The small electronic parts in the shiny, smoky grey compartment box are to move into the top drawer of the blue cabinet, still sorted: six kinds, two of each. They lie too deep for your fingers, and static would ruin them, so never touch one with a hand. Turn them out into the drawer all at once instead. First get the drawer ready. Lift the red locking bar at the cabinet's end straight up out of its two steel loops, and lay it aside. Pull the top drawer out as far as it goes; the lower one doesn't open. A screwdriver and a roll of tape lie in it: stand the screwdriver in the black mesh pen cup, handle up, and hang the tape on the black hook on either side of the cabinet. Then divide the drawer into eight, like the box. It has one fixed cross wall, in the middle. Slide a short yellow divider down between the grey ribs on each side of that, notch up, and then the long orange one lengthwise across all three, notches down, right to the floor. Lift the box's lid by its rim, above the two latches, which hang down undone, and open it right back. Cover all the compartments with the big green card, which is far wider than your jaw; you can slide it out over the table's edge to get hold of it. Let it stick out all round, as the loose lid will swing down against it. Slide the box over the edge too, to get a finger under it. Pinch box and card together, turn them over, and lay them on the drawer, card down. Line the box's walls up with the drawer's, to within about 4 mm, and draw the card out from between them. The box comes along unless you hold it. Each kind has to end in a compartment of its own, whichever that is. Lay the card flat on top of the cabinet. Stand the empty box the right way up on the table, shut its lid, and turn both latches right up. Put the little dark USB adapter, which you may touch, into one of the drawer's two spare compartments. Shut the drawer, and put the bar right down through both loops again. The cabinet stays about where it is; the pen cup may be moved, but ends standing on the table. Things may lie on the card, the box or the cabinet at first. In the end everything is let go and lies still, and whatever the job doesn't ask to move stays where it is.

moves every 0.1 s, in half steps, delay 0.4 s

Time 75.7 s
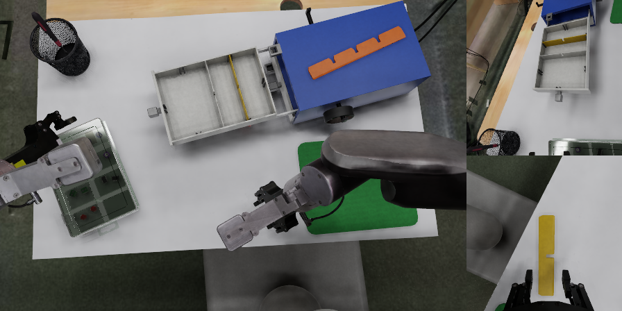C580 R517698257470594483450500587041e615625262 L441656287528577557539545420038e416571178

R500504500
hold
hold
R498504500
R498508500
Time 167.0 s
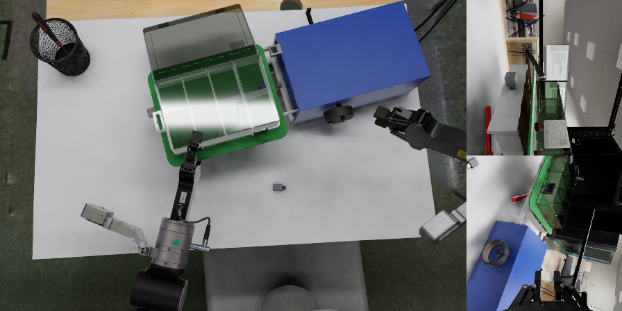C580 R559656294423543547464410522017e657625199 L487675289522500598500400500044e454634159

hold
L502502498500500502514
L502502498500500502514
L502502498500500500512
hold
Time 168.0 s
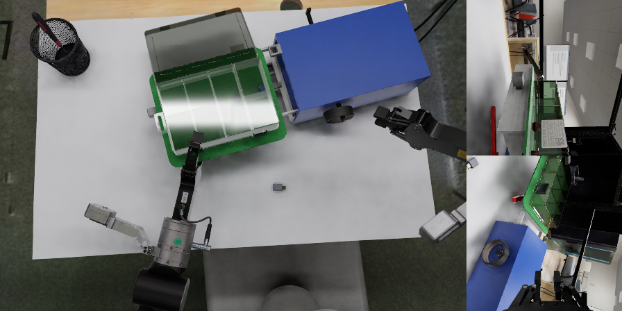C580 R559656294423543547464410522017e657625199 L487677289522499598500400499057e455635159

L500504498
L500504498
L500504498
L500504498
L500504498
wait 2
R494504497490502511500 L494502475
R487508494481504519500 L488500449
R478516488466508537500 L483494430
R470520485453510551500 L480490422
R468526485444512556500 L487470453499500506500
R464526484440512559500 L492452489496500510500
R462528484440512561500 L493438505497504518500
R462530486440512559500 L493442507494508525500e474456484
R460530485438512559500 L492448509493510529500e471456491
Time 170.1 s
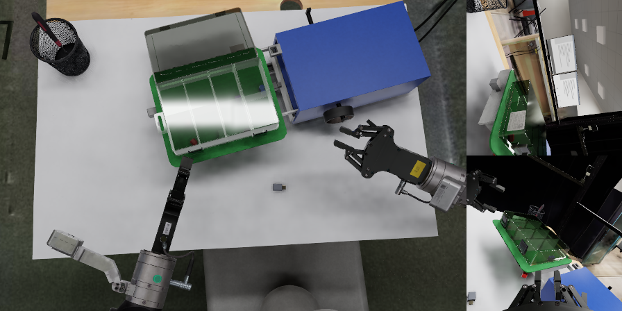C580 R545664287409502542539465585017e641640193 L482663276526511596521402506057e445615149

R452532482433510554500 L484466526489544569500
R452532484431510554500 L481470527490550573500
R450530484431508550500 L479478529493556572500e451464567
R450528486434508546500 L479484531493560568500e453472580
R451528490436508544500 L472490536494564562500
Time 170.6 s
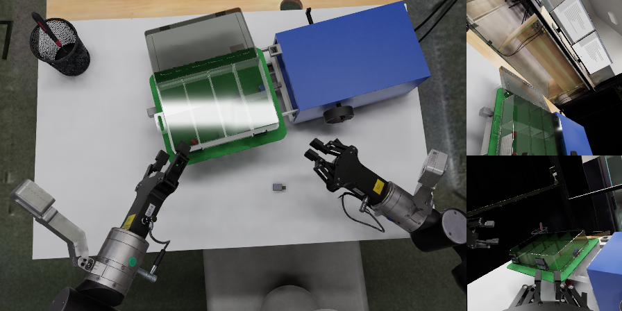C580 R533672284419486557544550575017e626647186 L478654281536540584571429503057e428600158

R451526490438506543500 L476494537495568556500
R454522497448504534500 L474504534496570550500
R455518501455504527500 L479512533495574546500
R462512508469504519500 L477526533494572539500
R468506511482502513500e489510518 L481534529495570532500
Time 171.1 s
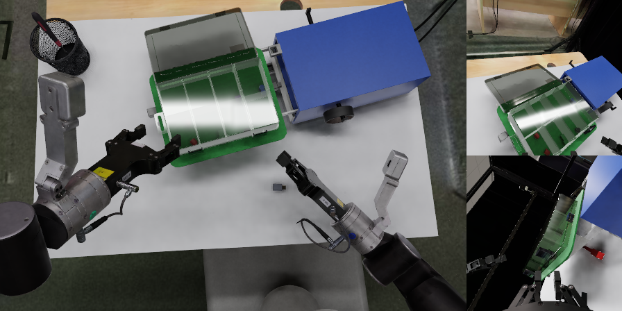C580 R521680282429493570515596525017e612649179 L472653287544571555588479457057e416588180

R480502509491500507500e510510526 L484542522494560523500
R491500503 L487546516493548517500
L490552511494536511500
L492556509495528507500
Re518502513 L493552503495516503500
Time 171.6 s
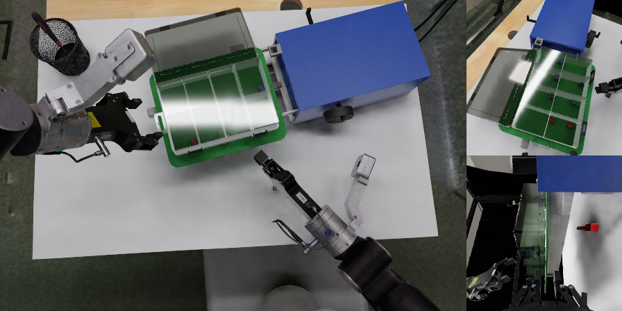C580 R513683284432500573500600500017e604650179 L467660294543587523547500412057e413578207

Re522504516 L498544500498508502500
L500524498
L500508498
hold
hold
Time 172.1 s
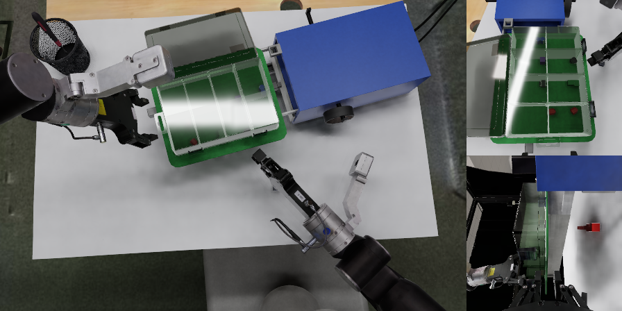C580 R513683284432500573499600500017e606651181 L465672296542590511527499404057e416576222

hold
R488500512 L510508502
R476498524 L519518505
R469494529 L520522503
R469494529e490512539 L514522502
R481496517e503508533 L506518501
R493496505 L502516500e506490513
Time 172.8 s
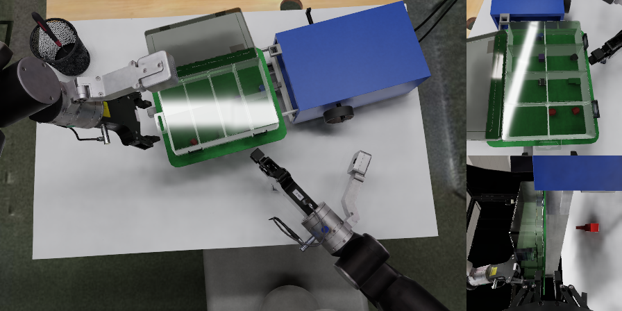C580 R511683286431501573500600499017e607652184 L467676296541590511526499403057e417576224

L502508500e504488511
hold
hold
hold
R500498500500498500482 L500498502502500500471
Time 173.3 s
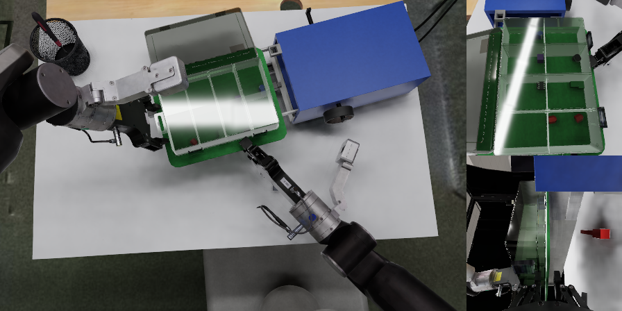C580 R507683290431500573500600500017e605654189 L468680296542590510526499403057e419577228

R500500500500498500482 L500500500502500500471
R500498500500500500491 L500500498500500500481
L500500498500500500489
L500500498500500500489
L500500498500500500489
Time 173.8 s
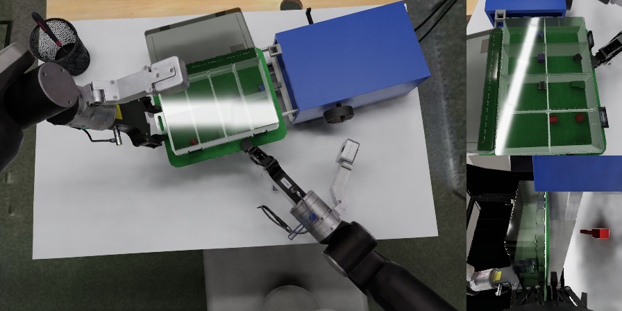C580 R507683290431500572500600500002e605654190 L469680297541590511526500403039e419576228

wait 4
R499500506 L497500508
R496500512 L495500517
R495500515 L494500523
R497502516e506504525 L496500526
R497502516e510504526 L496500526
R496500514 L496500526
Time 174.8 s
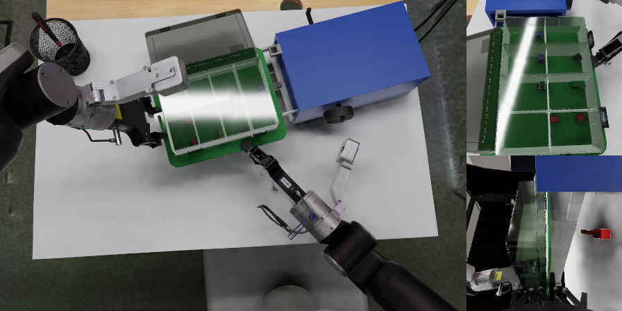C580 R507682290431500572500600500002e605654190 L468680298541590511526500403039e419576229

R497500508 L496500524
L497502522
L498500512
Re508500511 L499500504
Re509500509
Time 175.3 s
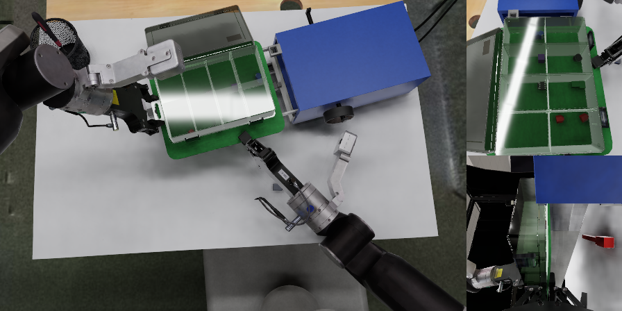C580 R506683293431500573500600500002e606655194 L467680303541590511526500403039e421576233

hold
hold
hold
R503500494
R506500489500496498498
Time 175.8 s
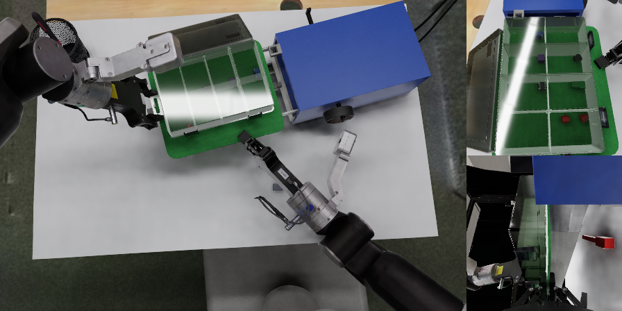C580 R506683294431500573500600499002e607655195 L466680305541590511526500403040e422576234

R507502483
R507502481500496500498
R508502475500494500498
R511502471500494500498
R513502468500494500498
R514502464500492500498
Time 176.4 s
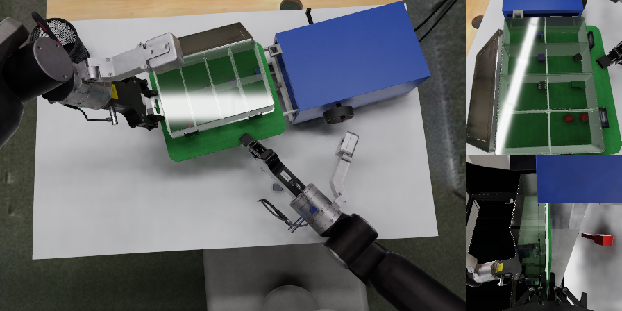C580 R507682292430500571501600500002e608654194 L466680305541590511526500403039e422576234

R517502460500492500498
R517502458500492500498
R515502458500490500498
R517502458500490500498
R517502458498492500498
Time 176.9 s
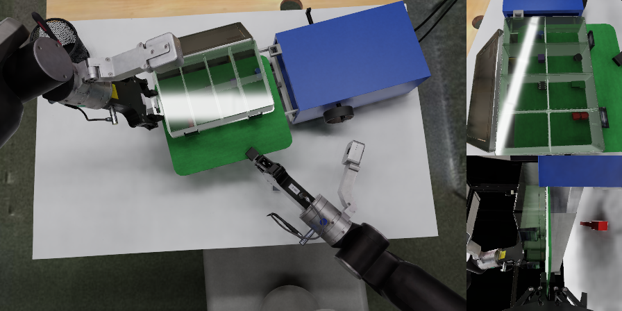C580 R509682285426500567500600500002e614653192 L466680305541590511526500403040e422576234

R517502456498492500498
R517502456500490500498
R517502458500490500498
R517502458500492500498
R517500458500492500498
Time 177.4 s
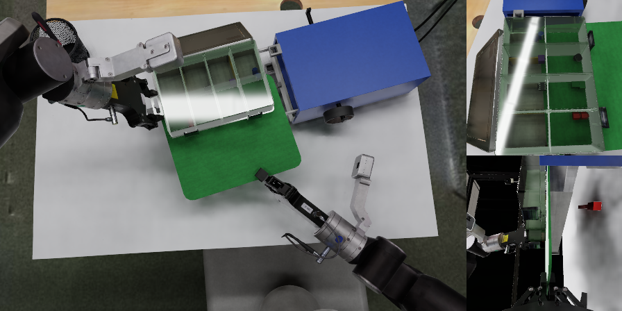C580 R513682275421500561500600500002e622650188 L466680305541590511526500403040e422576234

R515500456500490500498
R515500456500490500498
R517500458498490500498
R517500458498490500498
R514500462500492500498
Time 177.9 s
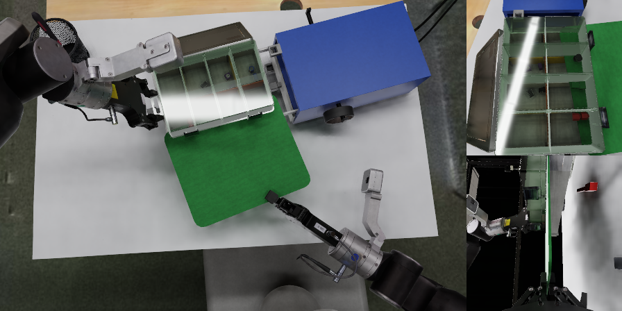C580 R518683264416500554500600501002e630645185 L466680305541590511526500403040e422576234

R512500465500494500498
R507500479
R503498492
R500496498
R498496498
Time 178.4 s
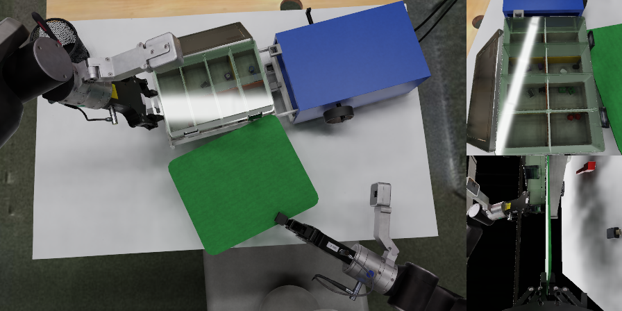C580 R522683254412501548501600500002e635642184 L466680305541590511526500403040e422576234

R500496498
R500496498
R500496500
R500496500
R500496500
R500496500
R500496500
R500496500
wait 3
R517490497
R531480495
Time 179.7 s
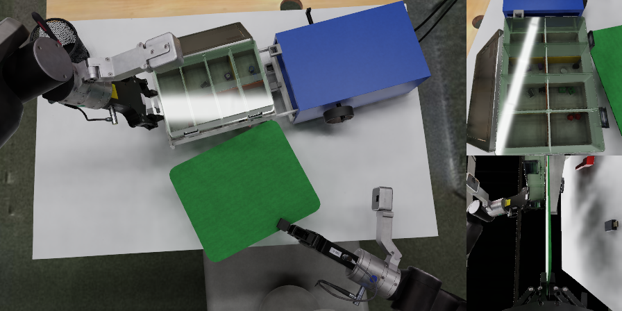C580 R522683253412500548500600500002e637640183 L466680305541590511526500403040e422576234

R543476495
R547474497
R558474503
R568470507500502500498
R588466520
R602464531500504498498
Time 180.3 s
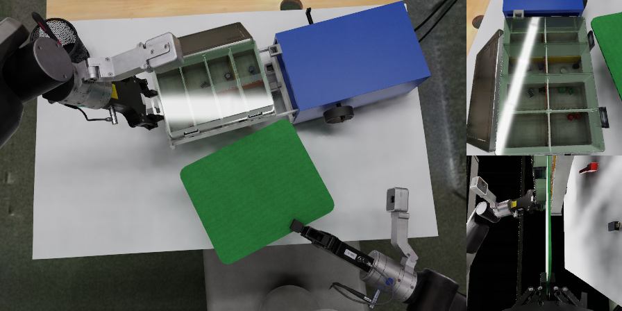C580 R530678253412500548500600500002e644634183 L466680305541590511526500403040e422576234

R610466548501506496498e553430512
R610472558500506498498e544436517
R602478569500508498498
R594488572501506496498
R586494583502508498498
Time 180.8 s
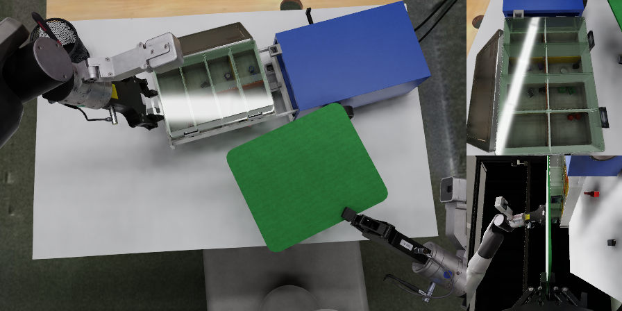C580 R553668260414500551499600500002e657621186 L466680305541590511526500403040e422576234

R584498596500510498498
R569504612502510498498
R557510625503510496498e475560528
R521518621502510500498e459582530
R492522612504512503498
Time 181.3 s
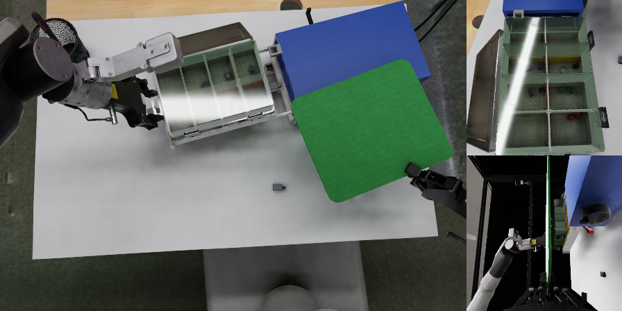C580 R577664280418499557498600499002e662615192 L466680305541590511526500403040e422576234

R465524577504508503498
R455520552
R454520533
R455518525
R471522514
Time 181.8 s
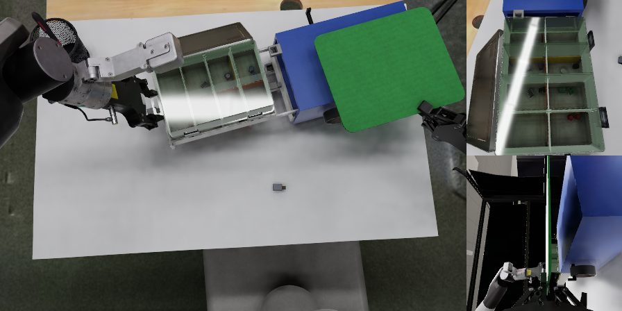C580 R580671306422500563500600500002e654628200 L466680305541590511526500403040e422576234

R489524506
R499524504
R500524502
R500514502
R498504502
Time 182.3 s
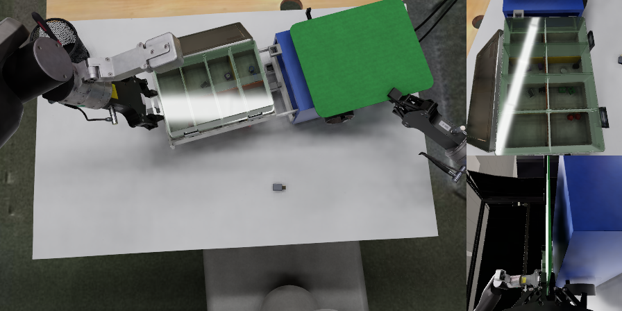C580 R572677311423499563499600500002e647637204 L466680305541590511526500403040e422576234

hold
hold
R498502502500500500518
R498502502500500500518
R500502500500500500514
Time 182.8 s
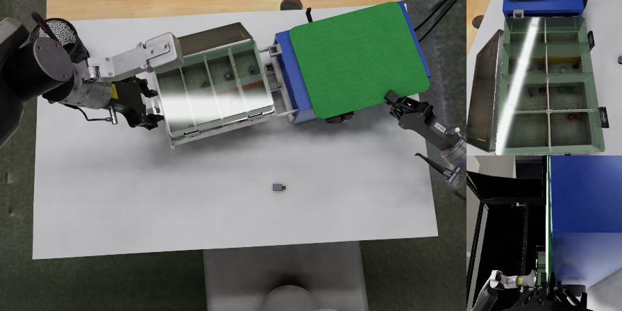C580 R572679311423499563499600500002e646638205 L466680305541590511526500403040e422576234

hold
hold
hold
hold
hold
hold
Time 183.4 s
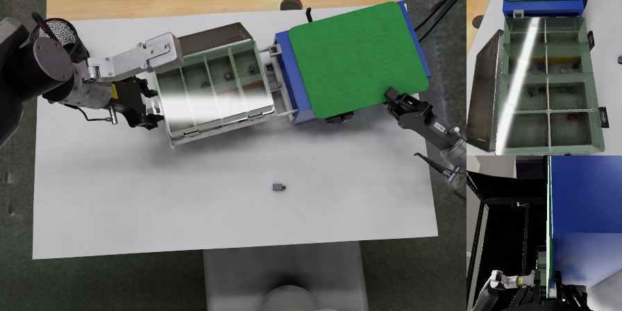C580 R572679311423499563499600500018e647637205 L466680305541590511526500403040e422576234

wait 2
R521500485500500498500 L504500490
R540502468501500496500 L507500481
R546504465 L508500475
R540502468 L508500475
R523500481 L508500473
R509502493 L509502471
L505504479
L505504485
L502504490
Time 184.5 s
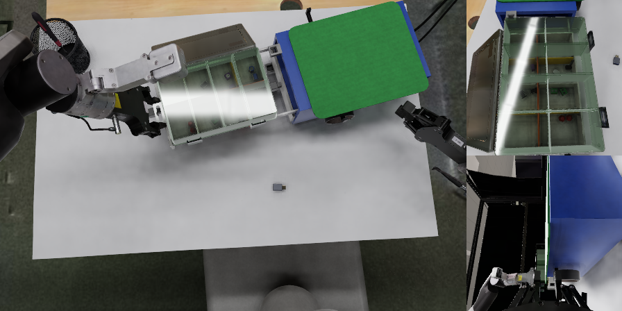C580 R580680305422500563501600500018e650633201 L468680301541590512526500404040e420576231

L501502496
Le503492505
hold
hold
hold
